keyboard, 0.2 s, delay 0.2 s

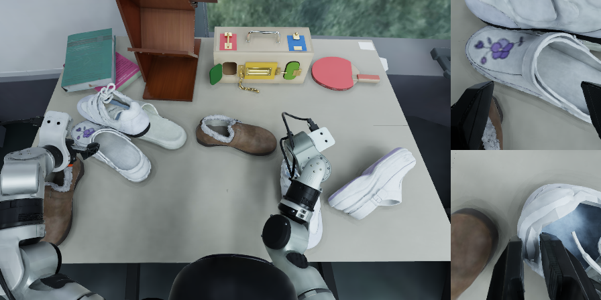R 181 611 302, 19 92 35, 48 23 -85, 14. L -350 541 306, 4 73 69, 99 8 -15, 68. Camera 688, 0 88 47, 100 0 0

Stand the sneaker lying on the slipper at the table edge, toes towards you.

R> z20 L> d19 r12 w12 i1 e5 j1
